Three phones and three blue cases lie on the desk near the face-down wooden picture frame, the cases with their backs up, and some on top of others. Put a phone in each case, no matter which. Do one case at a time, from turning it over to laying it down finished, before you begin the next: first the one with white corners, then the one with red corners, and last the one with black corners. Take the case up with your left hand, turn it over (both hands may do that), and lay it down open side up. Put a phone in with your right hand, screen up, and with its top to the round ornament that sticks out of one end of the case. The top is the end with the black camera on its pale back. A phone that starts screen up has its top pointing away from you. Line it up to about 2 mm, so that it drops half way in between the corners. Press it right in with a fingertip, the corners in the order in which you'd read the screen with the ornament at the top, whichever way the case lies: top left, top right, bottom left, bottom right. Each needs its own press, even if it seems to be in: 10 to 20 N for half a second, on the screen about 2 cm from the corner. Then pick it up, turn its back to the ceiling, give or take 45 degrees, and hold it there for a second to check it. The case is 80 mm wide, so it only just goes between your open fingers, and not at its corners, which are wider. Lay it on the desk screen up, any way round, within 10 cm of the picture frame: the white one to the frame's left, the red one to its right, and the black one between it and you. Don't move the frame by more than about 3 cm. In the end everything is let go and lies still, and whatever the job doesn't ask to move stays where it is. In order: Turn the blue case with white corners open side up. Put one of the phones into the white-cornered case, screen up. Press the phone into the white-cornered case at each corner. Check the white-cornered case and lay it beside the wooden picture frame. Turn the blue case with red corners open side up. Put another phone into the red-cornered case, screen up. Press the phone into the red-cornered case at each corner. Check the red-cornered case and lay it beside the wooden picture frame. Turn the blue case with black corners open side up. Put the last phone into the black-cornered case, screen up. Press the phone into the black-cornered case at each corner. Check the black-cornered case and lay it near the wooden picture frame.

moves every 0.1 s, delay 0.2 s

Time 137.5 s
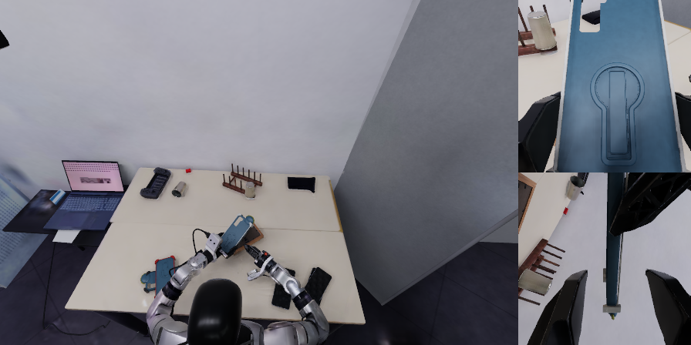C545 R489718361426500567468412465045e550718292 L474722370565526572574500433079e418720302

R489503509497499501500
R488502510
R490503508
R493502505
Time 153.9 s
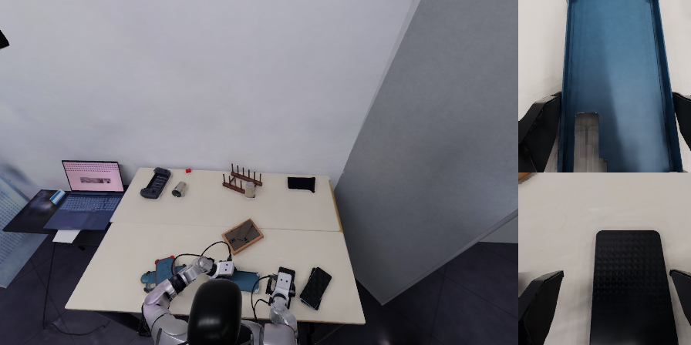C545 R528748337519558579597503475081e530730260 L478755339570570491488499401079e417713308

R505504496498503499500 L499502501
R507504496498503498500 L499501501
R507504495498502498500
R506503496
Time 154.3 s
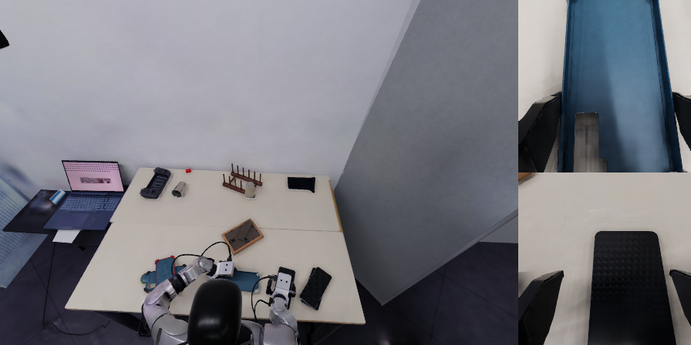C545 R529748337520557580597502474081e532730260 L478755339570570491488499401079e417713307

R505501498
R503500500
hold
hold
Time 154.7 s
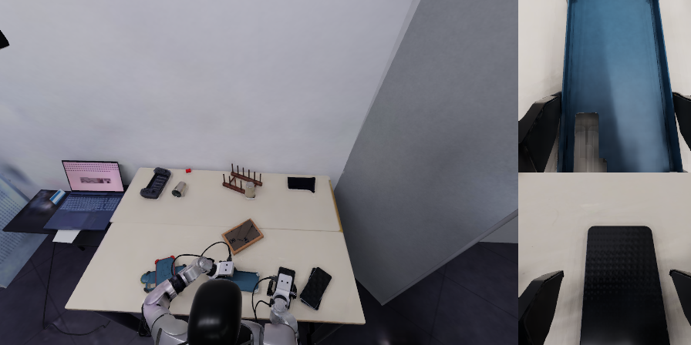C545 R530749336522558578596501473081e532729259 L478755339570570491489499401079e417713307

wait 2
L499502500
L499504500
L499506500
L499506500
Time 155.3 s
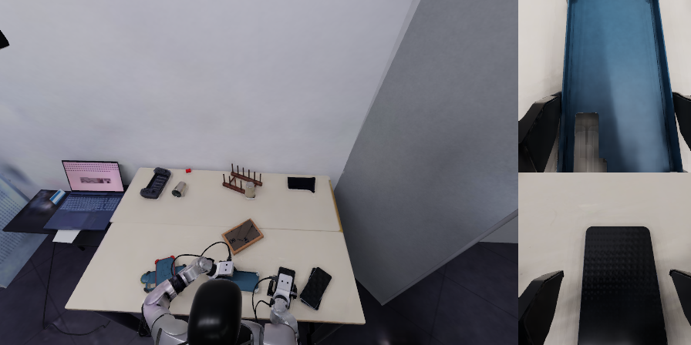C545 R530749336522558578596500473081e532729259 L478756339570570491489499401079e417713307

L499506499
L500506498
L500506498
Re508497501 L500507498
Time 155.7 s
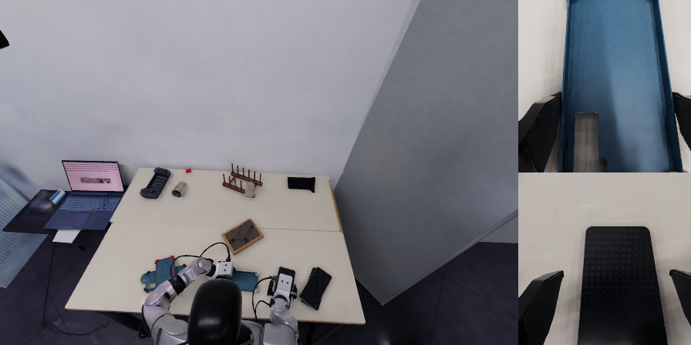C545 R530749336522558578596500473081e532729259 L477757339571570492490499401079e417714307

Re509497501 L498509498
R500500500500500500500 L500500500500500500490
hold
hold
